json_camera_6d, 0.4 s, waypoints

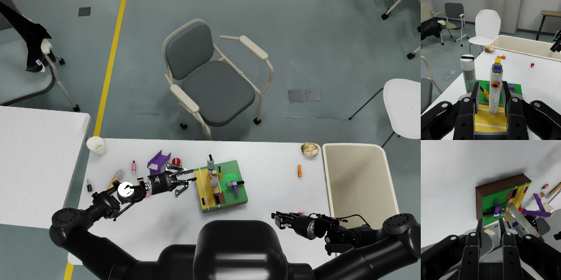R 258 295 1149, -57 -7 82, -82 6 -56, 24. L -72 139 1156, 91 -18 38, 34 84 -41, 33. Camera 1372, 0 -41 -91
{"right": {"position": [0.258, 0.295, 1.149], "rotation": [0.008, 0.995, 0.096, -0.824, 0.061, -0.563], "gripper": 0.024}, "left": {"position": [-0.072, 0.139, 1.156], "rotation": [0.251, -0.505, -0.826, 0.340, 0.845, -0.413], "gripper": 0.033}}

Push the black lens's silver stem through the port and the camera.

{"right": {"position": [0.258, 0.295, 1.149], "rotation": [0.008, 0.995, 0.096, -0.824, 0.061, -0.564], "gripper": 0.024}, "left": {"position": [-0.218, 0.167, 1.205], "rotation": [0.200, -0.717, -0.668, 0.722, 0.568, -0.394], "gripper": 0.034}}
